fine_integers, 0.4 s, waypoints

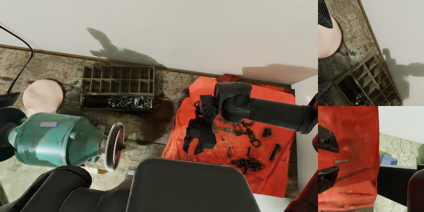R 124 -107 34, -69 -1 -72, -2 100 0, 28. L 269 556 233, 51 -27 -82, -46 -89 1, 95. Camera 169 44 727, 20 3 -98, 15 -99 0
12375,-10727,3378,196,-23775,36,2826,26873,55560,23287,27789,-6736,8757,9460

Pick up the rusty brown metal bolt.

11404,-10313,827,149,-23770,148,2246,26873,55560,23287,27789,-6736,8757,9460
